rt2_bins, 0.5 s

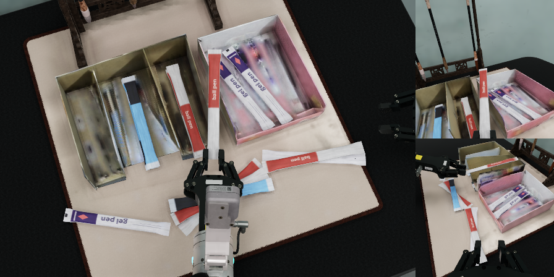R 424 -313 122, 33 82 -47, 93 -38 0, 28. L 449 -39 92, 92 -28 -26, -30 -95 -5, 17. Camera 179 49 1000, 31 -9 -95, -28 -96 0

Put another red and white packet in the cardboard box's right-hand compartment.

0 128 128 128 128 128 128 156 135 136 128 124 132 155 211
